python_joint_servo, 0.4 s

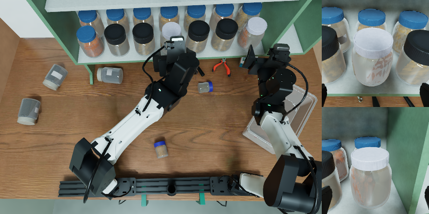R joints -10 84 47 35 -5 -1, 458 -325 313, 99 -11 -1, -10 -99 0, 92. L joints -43 100 86 -12 -39 -20, 443 -3 329, 95 1 -33, 3 -100 4, 91. Camera 22 34 916, 35 1 -94, -1 -100 -2
right.servo_j([-0.177, 1.469, 0.828, 0.615, -0.086, -0.013])
right.gripper.move(0.092)
left.servo_j([-0.742, 1.741, 1.502, -0.215, -0.684, -0.348])
left.gripper.move(0.091)

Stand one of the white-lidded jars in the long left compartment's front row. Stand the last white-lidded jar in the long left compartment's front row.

right.servo_j([-0.180, 1.463, 0.824, 0.615, -0.090, -0.013])
left.servo_j([-0.744, 1.740, 1.493, -0.220, -0.686, -0.352])
left.gripper.move(0.092)
